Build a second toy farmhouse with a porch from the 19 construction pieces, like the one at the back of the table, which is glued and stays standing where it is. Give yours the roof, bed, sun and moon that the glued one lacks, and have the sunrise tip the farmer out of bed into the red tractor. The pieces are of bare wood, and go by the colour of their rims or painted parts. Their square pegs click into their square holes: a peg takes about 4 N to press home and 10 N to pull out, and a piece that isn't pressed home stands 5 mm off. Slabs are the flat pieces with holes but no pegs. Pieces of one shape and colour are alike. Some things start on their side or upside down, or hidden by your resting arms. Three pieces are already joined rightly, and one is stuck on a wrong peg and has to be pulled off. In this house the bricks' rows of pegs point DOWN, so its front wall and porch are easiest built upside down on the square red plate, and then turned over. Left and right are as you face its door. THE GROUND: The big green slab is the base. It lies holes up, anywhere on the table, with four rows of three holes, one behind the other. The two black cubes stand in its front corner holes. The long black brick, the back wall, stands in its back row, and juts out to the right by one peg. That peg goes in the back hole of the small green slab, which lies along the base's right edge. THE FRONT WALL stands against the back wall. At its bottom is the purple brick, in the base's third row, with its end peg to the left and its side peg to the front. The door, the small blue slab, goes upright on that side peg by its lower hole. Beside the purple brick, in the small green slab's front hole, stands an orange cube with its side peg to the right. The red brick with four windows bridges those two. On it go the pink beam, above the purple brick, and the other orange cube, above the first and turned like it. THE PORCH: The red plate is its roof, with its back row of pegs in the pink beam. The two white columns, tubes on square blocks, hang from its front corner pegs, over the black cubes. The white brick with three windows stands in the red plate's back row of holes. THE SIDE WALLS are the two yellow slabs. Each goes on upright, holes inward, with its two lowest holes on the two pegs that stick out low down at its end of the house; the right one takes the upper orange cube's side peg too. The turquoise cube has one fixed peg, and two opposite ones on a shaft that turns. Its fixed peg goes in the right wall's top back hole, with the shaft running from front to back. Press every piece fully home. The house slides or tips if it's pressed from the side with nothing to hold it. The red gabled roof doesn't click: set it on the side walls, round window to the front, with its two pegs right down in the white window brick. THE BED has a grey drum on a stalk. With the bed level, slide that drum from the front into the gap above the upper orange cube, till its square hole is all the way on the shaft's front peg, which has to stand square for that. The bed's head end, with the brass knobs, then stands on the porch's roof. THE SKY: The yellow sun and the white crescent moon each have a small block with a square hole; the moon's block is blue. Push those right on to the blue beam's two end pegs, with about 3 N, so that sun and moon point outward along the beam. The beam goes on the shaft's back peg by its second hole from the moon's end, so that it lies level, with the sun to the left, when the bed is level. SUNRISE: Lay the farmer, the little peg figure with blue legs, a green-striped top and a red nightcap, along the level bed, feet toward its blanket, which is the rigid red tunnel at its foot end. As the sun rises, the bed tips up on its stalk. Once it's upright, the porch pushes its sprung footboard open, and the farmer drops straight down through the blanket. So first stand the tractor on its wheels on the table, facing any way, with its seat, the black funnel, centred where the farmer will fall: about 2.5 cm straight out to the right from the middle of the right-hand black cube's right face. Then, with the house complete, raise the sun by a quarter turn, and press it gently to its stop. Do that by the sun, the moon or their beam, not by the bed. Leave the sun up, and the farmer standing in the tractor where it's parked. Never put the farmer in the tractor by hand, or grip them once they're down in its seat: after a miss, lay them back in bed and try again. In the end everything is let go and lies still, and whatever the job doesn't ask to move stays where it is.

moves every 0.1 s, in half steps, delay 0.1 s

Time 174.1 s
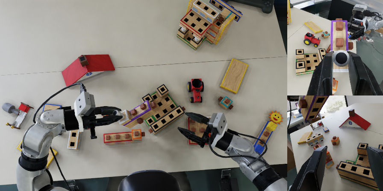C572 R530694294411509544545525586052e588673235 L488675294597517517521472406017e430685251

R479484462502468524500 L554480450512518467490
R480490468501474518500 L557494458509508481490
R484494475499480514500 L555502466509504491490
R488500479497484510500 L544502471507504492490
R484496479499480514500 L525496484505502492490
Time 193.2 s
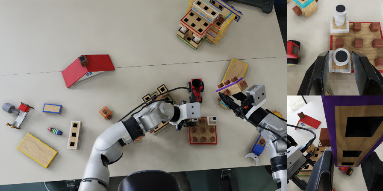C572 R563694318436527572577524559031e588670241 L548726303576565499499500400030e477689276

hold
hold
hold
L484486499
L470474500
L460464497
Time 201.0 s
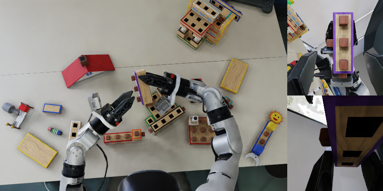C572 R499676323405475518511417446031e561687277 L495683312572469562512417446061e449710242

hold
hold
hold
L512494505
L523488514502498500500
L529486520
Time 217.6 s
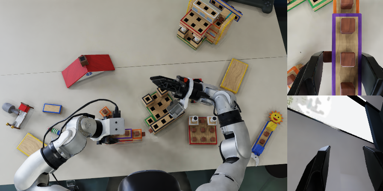C572 R508679321405475518511417446044e566687273 L482720290551586504505502400042e430679254

L498488500
L500482500
L502476498
L502474498
L504478472
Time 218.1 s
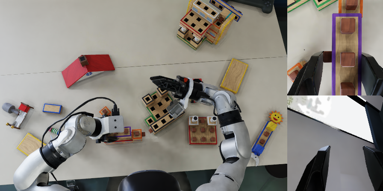C572 R508679321405475518511417446044e566687273 L481717291550586506507502400042e430678254

L506482450
L509486436
L508488442
L508490452
L504494468
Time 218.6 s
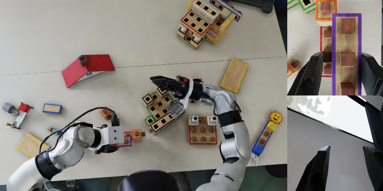C572 R508679321405475518511417446044e566687273 L482714281551586506507503400042e427676250

L504496474
L502496474
L502498474
L502498474
L502500476e493484483
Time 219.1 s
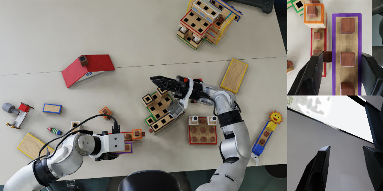C572 R508679321405475518511417446044e566687273 L482713277551586506507503400042e426675247

L500500476e493480483
L502500474
L504502478
L501502486
L501502492
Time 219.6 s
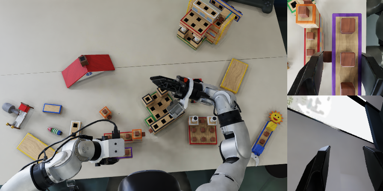C572 R508679321405475518511417446044e566687273 L482712274551586507507503400042e426673245

L501502492
L501502492
L500502496
hold
hold
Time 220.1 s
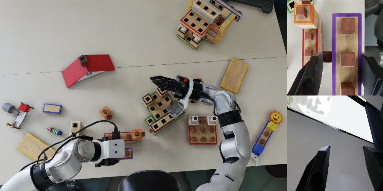C572 R508679321405475518511417446044e566687273 L482712273551586506507503400042e426672245

hold
hold
hold
L497506520
L493510542
L489514563
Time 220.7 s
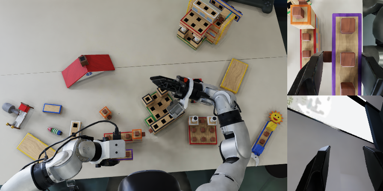C572 R508679321405475518511417446044e566687273 L483713275551586503505501400042e426673246

L487514565502498500490
L489512545
L489510537
L491508535
L493506540
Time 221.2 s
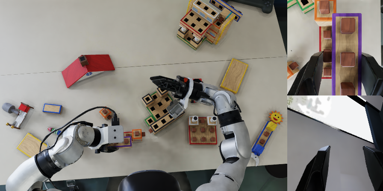C572 R508679321405475518511417446044e566687273 L481715284552586503506500400042e428676250

L494504534502500500490
L498506522
L501508514
L505508508
L505510508
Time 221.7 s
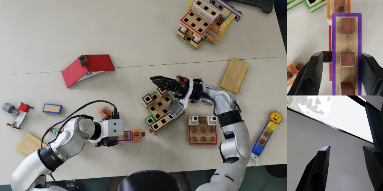C572 R508679321405475518511417446044e566687273 L481717288552585502505499400042e429677253

L503508508
L502508506
L500506506
L500506504
L500504504
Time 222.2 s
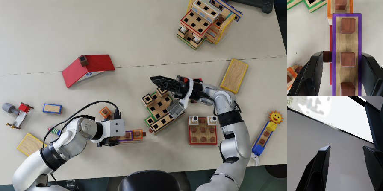C572 R508679321405475518511417446044e566687273 L482719288552586503505500400042e430678254

L500500504
L500500504
L500500504
L500500504
hold
hold
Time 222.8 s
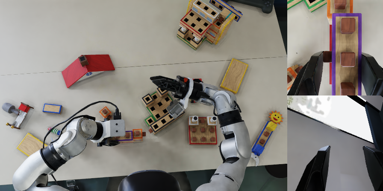C572 R508679321405475518511417446044e566687273 L482720288552586503505501400042e430679254

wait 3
L500498506
L497496512498498500490
L497496512
L498498506
hold
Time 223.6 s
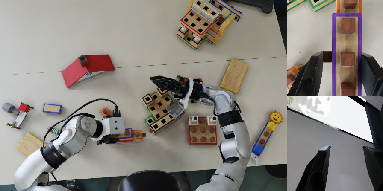C572 R508679321405475518511417446044e566687273 L482720290552585504507500400042e430679254

L500496502
L500496502
L500496502
L502496500
hold
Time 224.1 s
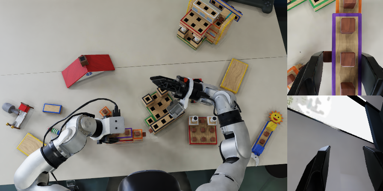C572 R508679321405475518511417446044e566687273 L482719290552585504507500400042e430679254

hold
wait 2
L500500496500502502490
L501498492500504504490
L500500494
L500500494
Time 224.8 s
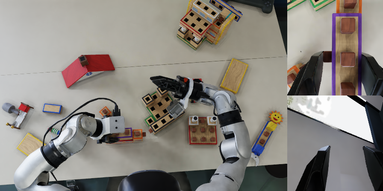C572 R508679321405475518511417446044e566687273 L482719290551586503507500400042e430678255

hold
hold
hold
hold
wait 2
L500502498
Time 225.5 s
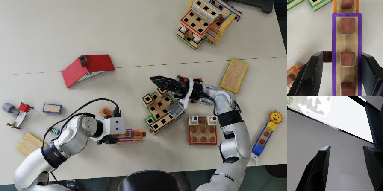C572 R508679321405475518511417446044e566687273 L482719290550586503505500400042e430678255

L502504496
L502506496
L500508496
L496506496
L492504495
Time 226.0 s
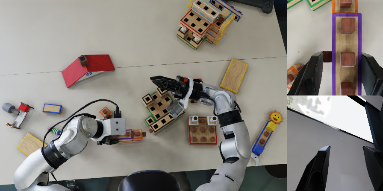C572 R508679321405475518511417446044e566687273 L482720290550586504505501400042e430678254

L494504498
L500502504
L506502504
L510502503
L510502499
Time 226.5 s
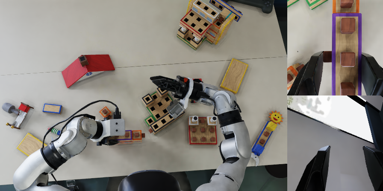C572 R508679321405475518511417446044e566687273 L482720289550587503505500400042e430678254

L508502497
L505500492
L503500488
L497500492
L492498493
